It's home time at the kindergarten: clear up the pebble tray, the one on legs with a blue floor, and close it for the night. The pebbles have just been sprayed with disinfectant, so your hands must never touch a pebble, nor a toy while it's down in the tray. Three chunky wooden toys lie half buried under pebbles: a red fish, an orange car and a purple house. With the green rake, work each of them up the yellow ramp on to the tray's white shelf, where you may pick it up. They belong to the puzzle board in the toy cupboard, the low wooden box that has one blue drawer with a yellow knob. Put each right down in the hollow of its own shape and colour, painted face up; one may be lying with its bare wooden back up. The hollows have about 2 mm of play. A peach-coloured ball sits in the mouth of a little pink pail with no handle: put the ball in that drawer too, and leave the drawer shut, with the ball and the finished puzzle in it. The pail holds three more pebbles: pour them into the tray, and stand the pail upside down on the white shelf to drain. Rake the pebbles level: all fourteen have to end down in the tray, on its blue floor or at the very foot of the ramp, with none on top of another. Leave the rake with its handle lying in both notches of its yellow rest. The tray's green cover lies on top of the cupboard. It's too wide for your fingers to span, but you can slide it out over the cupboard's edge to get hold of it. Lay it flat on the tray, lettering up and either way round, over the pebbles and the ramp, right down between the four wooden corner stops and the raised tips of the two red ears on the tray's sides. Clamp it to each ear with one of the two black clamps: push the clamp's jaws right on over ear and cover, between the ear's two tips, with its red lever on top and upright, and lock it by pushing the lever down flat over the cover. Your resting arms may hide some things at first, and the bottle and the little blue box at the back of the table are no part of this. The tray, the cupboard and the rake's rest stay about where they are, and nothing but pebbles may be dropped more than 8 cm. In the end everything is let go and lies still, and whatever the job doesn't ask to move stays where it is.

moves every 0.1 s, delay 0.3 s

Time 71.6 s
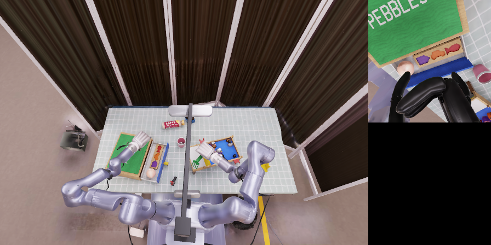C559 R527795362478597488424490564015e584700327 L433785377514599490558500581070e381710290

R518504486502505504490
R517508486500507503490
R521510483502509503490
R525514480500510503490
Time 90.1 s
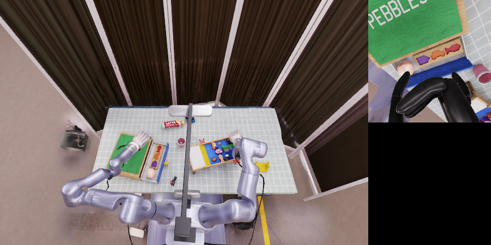C559 R581802384494596473481526595020e570688329 L433785377514598490558500581071e381710290

R481500495
R481500495
R481500494
R481500494
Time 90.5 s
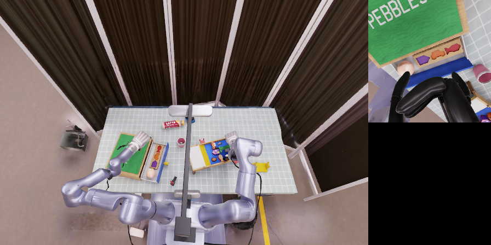C559 R575802383494596473481526595020e565689330 L433785377514598490558500581071e381710290

R481500494
R481500492
R480500491
R479500490
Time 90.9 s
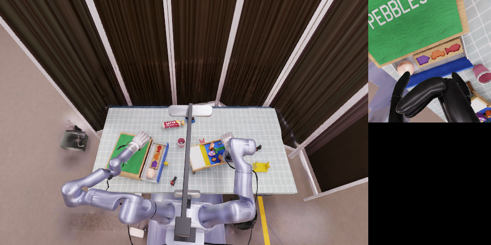C559 R567802380494596473481526595020e559688330 L433785377514598490558500581071e381710290

R479500489
R481497491
R482494493
R483492495
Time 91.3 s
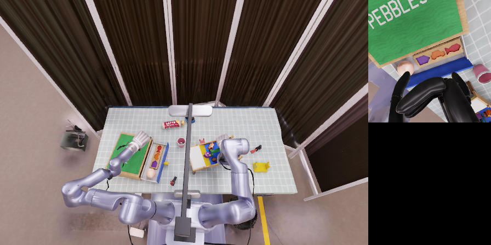C559 R560802377494596473481525595020e552687330 L433785377514598490558500581071e381710290

R483492494
R483492494
R483492494
R485495497500496500490
